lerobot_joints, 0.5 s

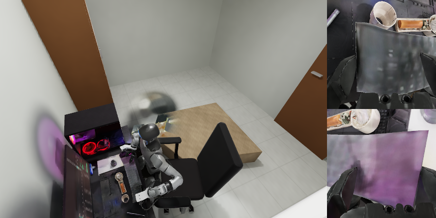R joints 15 -26 0 -50 94 66 -51, 185 -96 88, 57 36 -74, 15 -93 -33, 84. L joints 40 53 36 -32 -88 53 -4, 191 218 97, 67 -39 -63, -4 -87 49, 84. Camera 188 689 1372, -29 -67 -69, -92 40 0
{"right_j1.pos": 14.6, "right_j2.pos": -26.3, "right_j3.pos": 0.5, "right_j4.pos": -50.4, "right_j5.pos": 94.4, "right_j6.pos": 65.6, "right_j7.pos": -51.4, "right_grip.pos": 100, "left_j1.pos": 39.6, "left_j2.pos": 53.0, "left_j3.pos": 36.0, "left_j4.pos": -31.9, "left_j5.pos": -88.1, "left_j6.pos": 53.4, "left_j7.pos": -4.4, "left_grip.pos": 100}

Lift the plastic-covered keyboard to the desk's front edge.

{"right_j1.pos": 26.2, "right_j2.pos": -22.6, "right_j3.pos": 13.6, "right_j4.pos": -42.3, "right_j5.pos": 51.4, "right_j6.pos": 54.4, "right_j7.pos": -16.4, "right_grip.pos": 100, "left_j1.pos": 37.7, "left_j2.pos": 44.8, "left_j3.pos": 20.7, "left_j4.pos": -23.3, "left_j5.pos": -63.6, "left_j6.pos": 43.3, "left_j7.pos": -20.0, "left_grip.pos": 100}
